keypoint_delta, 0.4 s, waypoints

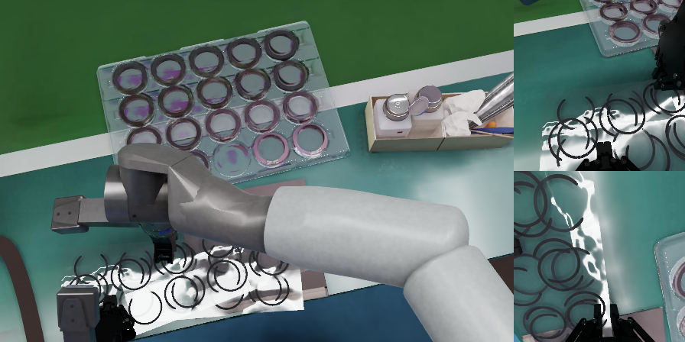R -131 982 238, 0 100 1, 6 -1 100, 10. L -217 988 149, -1 64 77, 100 0 1, 0. Camera 998, 0 94 34, 100 0 0

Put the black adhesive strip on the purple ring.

R500506499498499502498500493 L500502499501501499501501499
